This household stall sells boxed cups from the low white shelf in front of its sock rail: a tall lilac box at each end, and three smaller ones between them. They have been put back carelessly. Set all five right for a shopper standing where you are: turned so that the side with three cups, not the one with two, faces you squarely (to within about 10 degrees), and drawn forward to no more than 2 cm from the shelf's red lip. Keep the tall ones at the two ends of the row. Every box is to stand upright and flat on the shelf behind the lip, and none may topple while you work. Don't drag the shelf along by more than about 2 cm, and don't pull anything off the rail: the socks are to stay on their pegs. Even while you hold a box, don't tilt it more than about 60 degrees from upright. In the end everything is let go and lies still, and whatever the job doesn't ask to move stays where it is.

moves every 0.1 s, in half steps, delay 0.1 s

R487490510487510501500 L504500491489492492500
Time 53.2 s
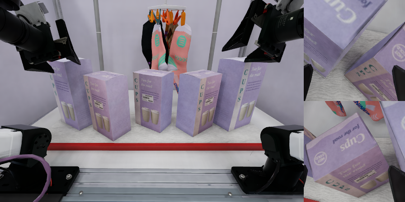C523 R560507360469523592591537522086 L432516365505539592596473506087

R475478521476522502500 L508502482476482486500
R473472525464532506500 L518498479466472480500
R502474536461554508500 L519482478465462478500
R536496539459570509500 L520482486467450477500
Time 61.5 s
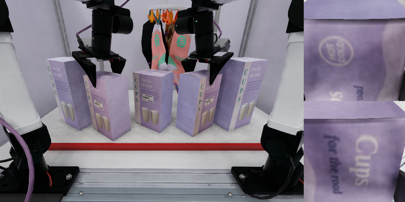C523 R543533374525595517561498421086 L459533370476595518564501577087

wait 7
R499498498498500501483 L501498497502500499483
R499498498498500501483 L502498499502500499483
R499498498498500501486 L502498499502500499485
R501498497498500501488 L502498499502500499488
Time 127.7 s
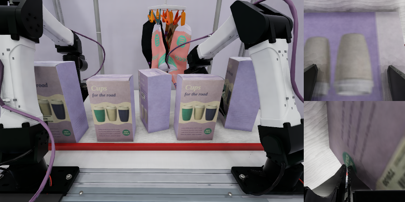C523 R573569376553582479583445492002 L420561376502596473600498499076

R525492458435478511500 L489518513508500502500
R530486456438470505500 L489518513508500502500
R533482456443464497500 L489518513508500502500
R537472456450458489500 L489520513508500502500
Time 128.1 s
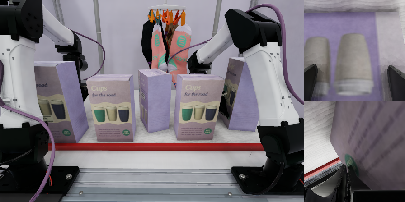C523 R576570372551579466586452516002 L420561376502596473600498499076

R545466454457454481500 L489518513508498502500
R553454452455452473500 L489518513508500502500
R559444458457454469500 L489518513508500502500
R561440466465464474500 L489518513508500502500
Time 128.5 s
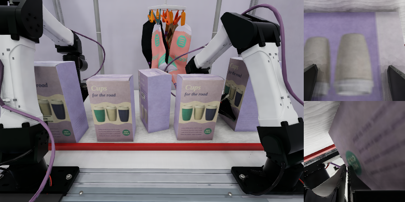C523 R580569366562569464578452540002 L420561376502596473600498499076

R564440471471472477500 L489518513508500502500
R551448480479482482500 L489518513508500502500
R537456488485486486500 L489518513508498502500
R507472505495496491500 L489518513508500502500
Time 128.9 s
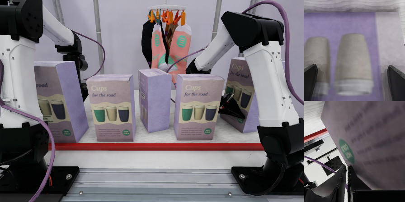C523 R585565363569563465571452551002 L420561376502596473600498499076

R486486515503504498500 L489518513508498502500
R483466519516508507500 L489518513508500502500
R487446519527510515500 L489518513508500502500
R490424510533508523500 L489518513508500502500
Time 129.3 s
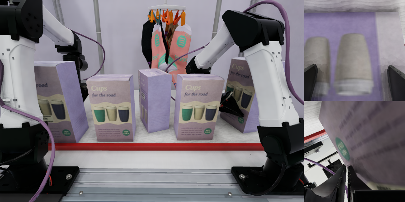C523 R584564366567567468572450548002 L420561376502596473600498499076

R490408510541508528500 L489518513508500502500
R486400512542504529500 L489518513508498502500
R486402512539500529500 L489518513508498502500
R485404506534496527500 L489518513508498502500
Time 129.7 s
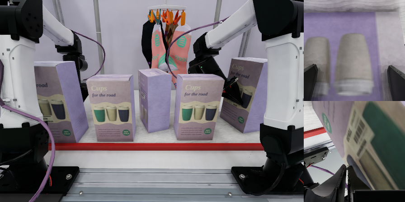C523 R582550369556582488580450533002 L420561376502596473600498499076

R482404505534494527500 L489516513508500502500
R487428501522494519500 L491516512506500503500
R485426502522494519500 L491514512506500503500
R486426499522492519500 L491514512506500503500
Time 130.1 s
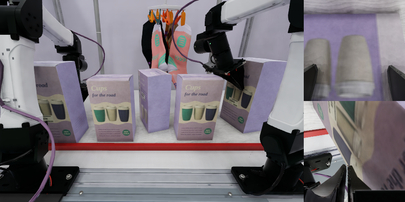C523 R580538371547588505584453527002 L420562376502596474600498499076

R484436500520492519500 L491514512506500503500
R480424497526492522500 L491514512506500503500
R478416494530490524500 L491514512506500503500
R478430498523492521500 L491514512506500503500
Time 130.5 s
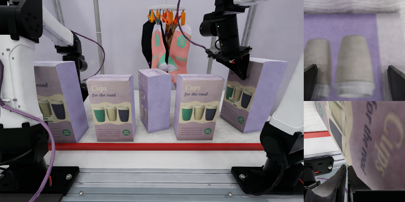C523 R579527371539590519587457523002 L420562376502596474600498499076

R477424497526492526500 L491514512506500503500
R476422495528492530500 L491514512506500503500
R477440497521494525500 L491514512506500503500
R479438500524498530500 L491514512506500503500
